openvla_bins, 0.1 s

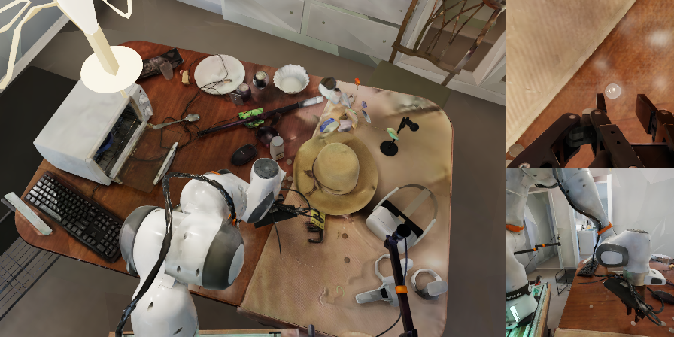R 39 149 1273, 1 44 90, -97 24 -10, 36. Camera 1251, -1 -45 -89

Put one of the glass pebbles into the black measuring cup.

128 129 131 128 128 128 104
